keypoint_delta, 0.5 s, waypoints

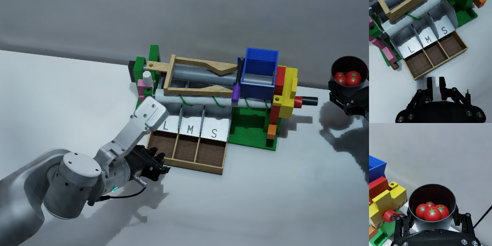R 311 848 567, -36 26 89, 90 -15 41, 60. L -55 915 445, 43 72 55, 78 0 -62, 11. Camera 1043, 0 87 49, 100 0 0

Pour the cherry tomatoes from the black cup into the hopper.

R456454544513502498431506474 L500500500500500500500500500
